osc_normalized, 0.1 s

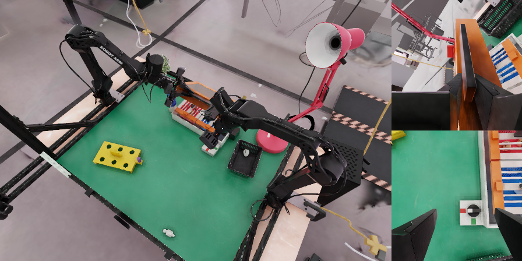R 46 -128 183, 3 50 -86, 100 -5 0, 63. L 157 42 198, 28 -92 -28, -61 6 -79, 11. Camera -389 -344 914, 46 31 -83, 55 -83 0

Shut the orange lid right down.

[0.000, 0.000, 0.000, 0.000, 0.000, 0.000, -0.62, -0.035, 0.002, -0.039, 0.031, -0.047, -0.026, 0.74]
